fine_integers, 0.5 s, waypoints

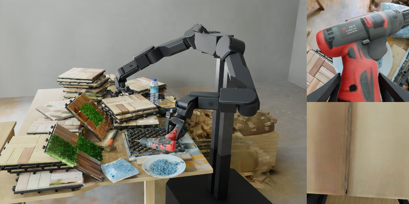R 425 -475 71, -7 39 -92, 98 18 0, 100. L 417 396 187, 50 23 -83, 42 -91 1, 57. Camera 984 1687 878, -32 -88 -34, -94 34 0
42483,-47503,7125,-18027,-21521,-3683,9956,41682,39582,18667,-28296,-6281,-8561,5733

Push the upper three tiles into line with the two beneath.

42079,-44214,6808,-17669,-21530,-3855,9937,41671,39570,18647,-28297,-6286,-8572,1630
